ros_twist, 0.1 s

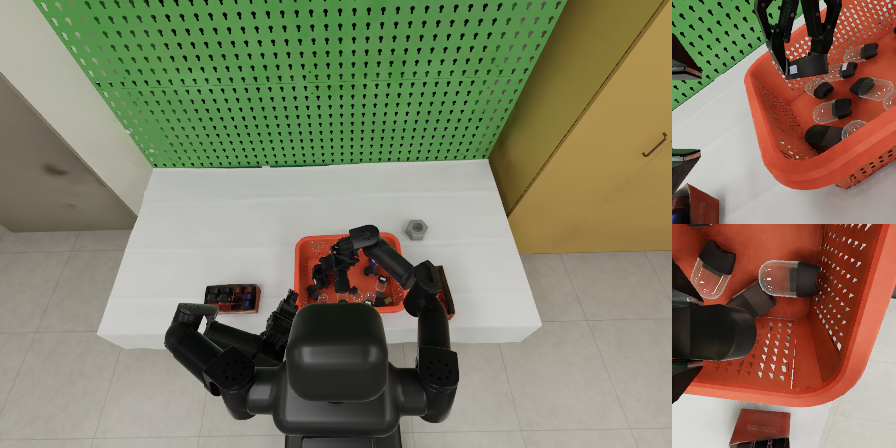R 447 86 144, -7 53 -84, -14 83 54, 36. L 331 187 218, 78 7 -62, -55 54 -63, 53. Camera -89 -21 1403, 53 3 -85, 1 -100 -2

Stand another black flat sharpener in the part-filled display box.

right_twist: {linear: {x: -0.029, y: 0.053, z: 0.034}, angular: {x: 0.03, y: 0.34, z: -0.57}}
right_gripper: {position: 0.000}
left_twist: {linear: {x: -0.015, y: -0.130, z: 0.016}, angular: {x: 0.13, y: -0.35, z: -0.26}}
left_gripper: {position: 0.054}
